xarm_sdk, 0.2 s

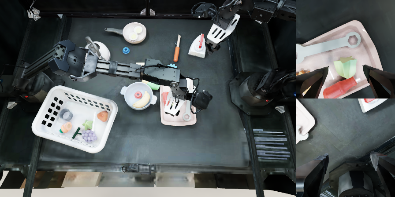R 131 -267 167, -1 0 -100, 77 -64 -1, 62. L -73 -131 51, -9 -20 -98, -91 41 0, 62. Camera -318 -13 784, 35 0 -94, 2 -100 0
right.set_servo_cartesian([131.5, -266.7, 166.8, -179.7, 0.5, 50.6])
right.set_gripper_position(832)
left.set_servo_cartesian([-72.9, -131.2, 50.6, 179.8, -12.6, -114.3])
left.set_gripper_position(832)

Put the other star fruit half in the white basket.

right.set_servo_cartesian([131.5, -266.6, 166.9, -179.6, 0.4, 50.6])
right.set_gripper_position(850)
left.set_servo_cartesian([-74.4, -131.7, 34.5, 179.6, -11.9, -114.4])
left.set_gripper_position(848)
